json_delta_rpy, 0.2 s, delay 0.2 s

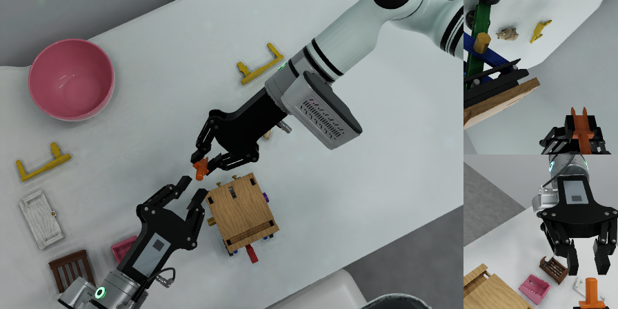R 339 -12 205, -9 85 -52, 78 38 49, 17. L 306 24 230, 50 -85 -13, 78 39 48, 21. Camera 171 35 949, 21 -11 -97, -47 -88 0

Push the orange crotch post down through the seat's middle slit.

{"right": {"grip": 0.00}, "left": {"position": {"x": 2.7, "y": -4.5, "z": -0.4}, "grip": 0.34}}
